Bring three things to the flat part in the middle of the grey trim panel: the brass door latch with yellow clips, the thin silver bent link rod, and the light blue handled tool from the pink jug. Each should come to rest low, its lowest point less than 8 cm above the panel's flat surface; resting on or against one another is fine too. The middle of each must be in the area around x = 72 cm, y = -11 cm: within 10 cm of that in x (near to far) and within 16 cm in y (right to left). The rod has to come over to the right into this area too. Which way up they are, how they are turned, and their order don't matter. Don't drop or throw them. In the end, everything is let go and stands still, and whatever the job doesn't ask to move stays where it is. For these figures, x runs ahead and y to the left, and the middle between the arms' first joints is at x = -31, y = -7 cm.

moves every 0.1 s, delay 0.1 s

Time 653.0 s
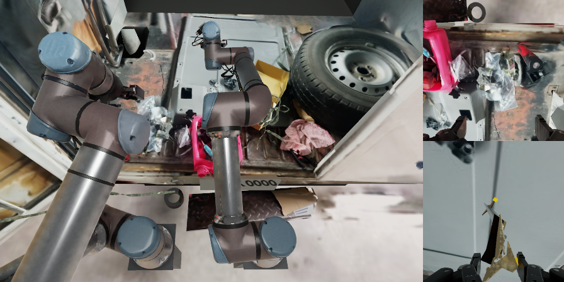C558 R506705529506574567401513495049 L435640369498589545400499498087

R496517517503500501490
R495520517
R495523517503500501490
R495526517
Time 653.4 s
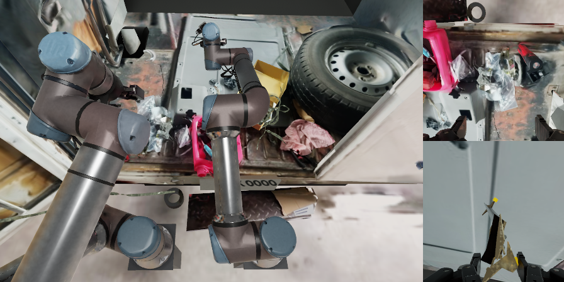C558 R506706533506571570401513496049 L435640369498589545400499498087

R496527514502500501490
R496531513502500501490
R496535512
R496540513502500501490
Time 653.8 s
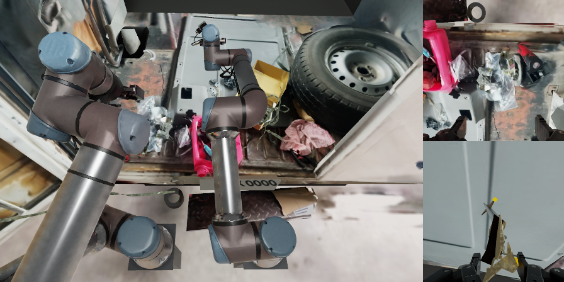C558 R505706537505568573401512496049 L435640369498589545400499498087

R496541512
R496547512
R496552511
R497556510
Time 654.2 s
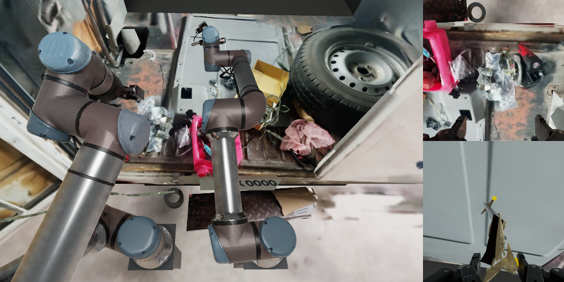C558 R505706539505566575401512497049 L435640369498589545400499498087

R500500500500500500490
R500500500
R501499495
R501498494
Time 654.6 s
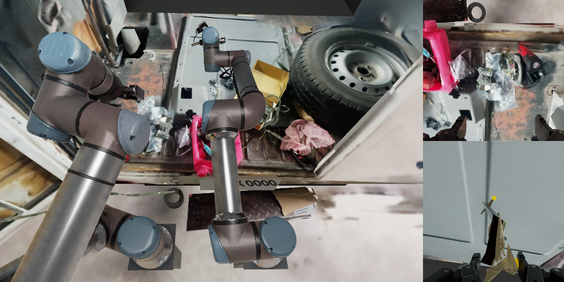C558 R505706540505565576401512497049 L435640369498589545400499498087

R501494494
R501494496
R500495497
R500495499
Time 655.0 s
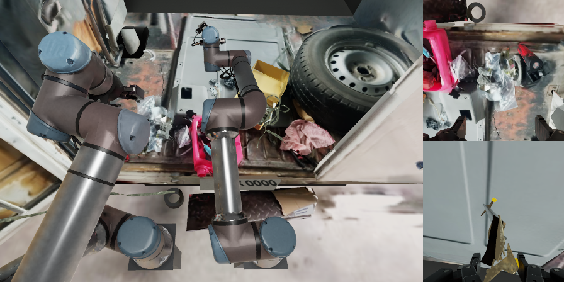C558 R505706538505566575401512497049 L435640369498589545400499498087

R500496499
R500498500
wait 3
R501500494
R502501489
R502501484
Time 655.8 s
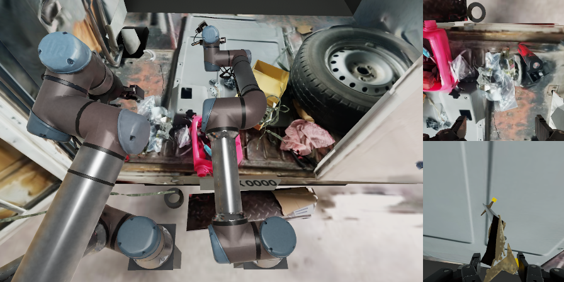C558 R505705538505566575401512497049 L435640369498589545400499498087

R502502483
R503503483
R503503484499500500490
R502504485
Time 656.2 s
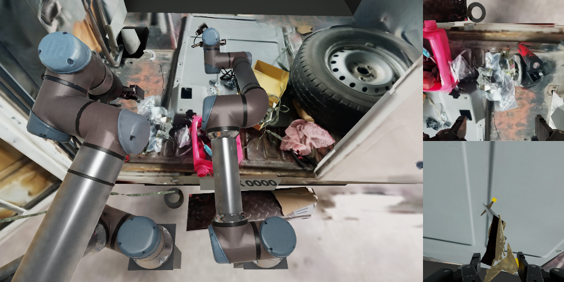C558 R505706534505566575401512497049 L435640369498589545400499498087

R502504486
R502504487
R502504488
R502504489
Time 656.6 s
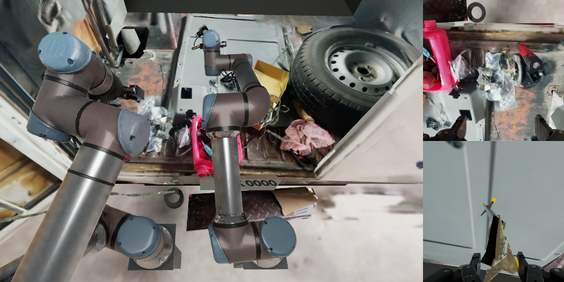C558 R506706530505566575401512496049 L435640369498589545400499498087

R502504490
R502505491
R502505492498500500490
R502506493
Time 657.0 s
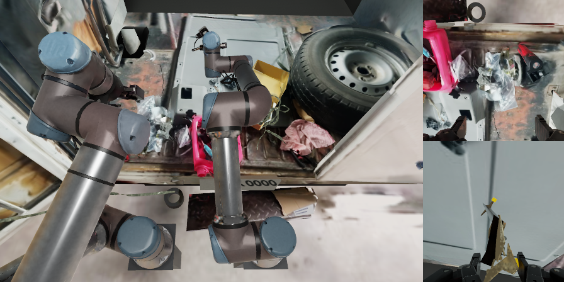C558 R506706528505566575401512496049 L435640369498589545400499498087

R502506494
R502506494
R502506495
R502506495
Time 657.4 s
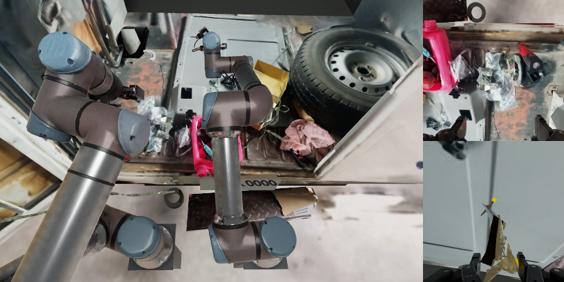C558 R506707527505567574401512496049 L435640369498589545400499498087

R501507495
R501507495
R501507495
R501508495
